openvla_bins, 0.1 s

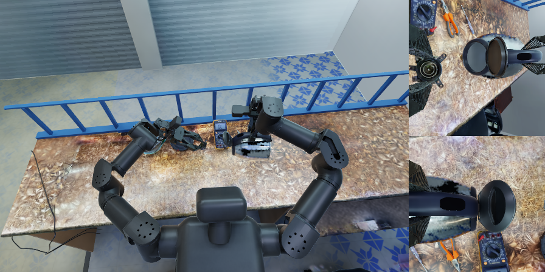R 225 7 1118, -9 56 82, 4 -82 57, 30. L -17 46 1180, 86 36 36, -14 84 -52, 33. Camera 1226, -3 -56 -83

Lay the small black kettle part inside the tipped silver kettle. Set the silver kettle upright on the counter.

128 128 128 128 131 128 0 128 126 128 127 128 126 1
